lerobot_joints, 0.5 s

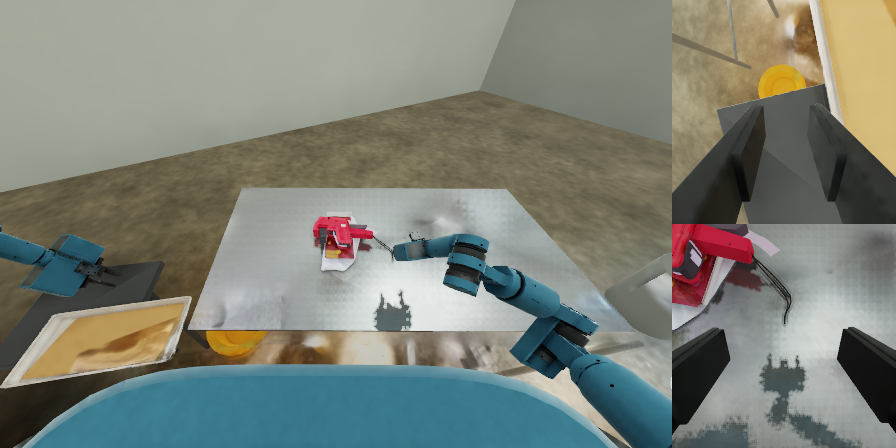R joints 141 -75 27 112 24 -99 -120, 520 -239 139, 58 10 -81, 17 -99 0, 71. L joints -92 -25 93 -100 -79 79 86, 437 666 96, 21 -27 -94, -97 6 -24, 28. Torso joints 362. Base. Head 0 45. Camera 62 -4 709, 71 -1 -70, 0 -100 1
{"right_j1.pos": 141.3, "right_j2.pos": -74.8, "right_j3.pos": 27.4, "right_j4.pos": 111.7, "right_j5.pos": 23.7, "right_j6.pos": -99.2, "right_j7.pos": -120.4, "right_grip.pos": 99, "left_j1.pos": -92.4, "left_j2.pos": -25.0, "left_j3.pos": 93.3, "left_j4.pos": -99.6, "left_j5.pos": -78.8, "left_j6.pos": 78.6, "left_j7.pos": 86.4, "left_grip.pos": 38, "t1.pos": 362.2, "forward.pos": 0.0, "left.pos": 0.0, "turn_left.pos": 0.0, "pan.pos": 0.0, "tilt.pos": 45.1}

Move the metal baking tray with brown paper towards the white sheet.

{"right_j1.pos": 141.3, "right_j2.pos": -74.8, "right_j3.pos": 27.4, "right_j4.pos": 111.7, "right_j5.pos": 23.7, "right_j6.pos": -99.2, "right_j7.pos": -120.4, "right_grip.pos": 100, "left_j1.pos": -92.4, "left_j2.pos": -25.0, "left_j3.pos": 93.3, "left_j4.pos": -99.6, "left_j5.pos": -78.8, "left_j6.pos": 78.6, "left_j7.pos": 86.4, "left_grip.pos": 39, "t1.pos": 362.2, "forward.pos": -21.2, "left.pos": -10.8, "turn_left.pos": 2.3, "pan.pos": 0.0, "tilt.pos": 45.1}
